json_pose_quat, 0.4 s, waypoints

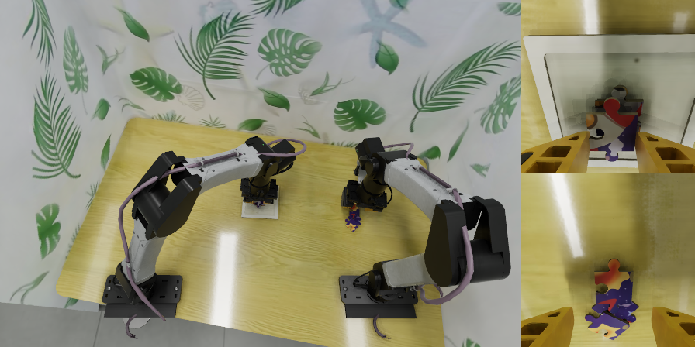R 226 -283 43, -1 -1 -100, -17 -98 1, 49. L 250 8 28, -3 2 -100, -6 -100 -2, 29. Camera -91 11 844, 47 -1 -88, 0 -100 1
{"right": {"position": [0.226, -0.283, 0.043], "rotation": [0.003, 0.996, -0.087, -0.006], "gripper": 0.049}, "left": {"position": [0.250, 0.008, 0.028], "rotation": [0.010, -0.999, 0.028, 0.015], "gripper": 0.029}}

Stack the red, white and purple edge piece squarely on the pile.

{"right": {"position": [0.227, -0.283, 0.044]}, "left": {"position": [0.252, 0.004, 0.026], "rotation": [0.006, -1.000, 0.028, 0.002], "gripper": 0.023}}
